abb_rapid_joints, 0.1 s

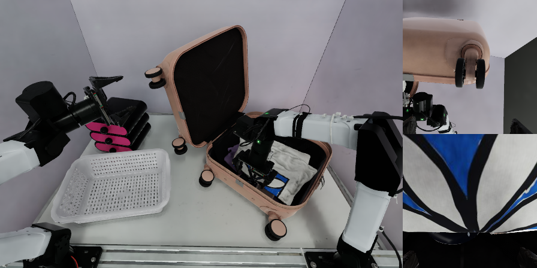R joints 42 107 84 -68 -5 83, 246 -166 101, -8 6 -99, -66 -75 1, 91. L joints -13 59 46 20 34 -105, 314 232 391, 67 -73 10, 7 21 98, 88. Camera -174 15 670, 75 0 -66, 1 -100 2
T_ROB_R: MoveAbsJ [41.6,106.7,83.5,-67.9,-4.8,82.7], vmax, fine, tool0;
T_ROB_R: g_MoveTo 91.0;
T_ROB_L: MoveAbsJ [-13.2,59.3,45.7,19.8,34.1,-105.0], vmax, fine, tool0;
T_ROB_L: g_MoveTo 87.6;

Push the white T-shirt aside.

T_ROB_R: MoveAbsJ [40.8,108.6,80.2,-63.8,-4.7,82.0], vmax, fine, tool0;
T_ROB_L: MoveAbsJ [-13.4,59.4,45.5,19.9,34.2,-104.9], vmax, fine, tool0;
T_ROB_L: g_MoveTo 87.8;
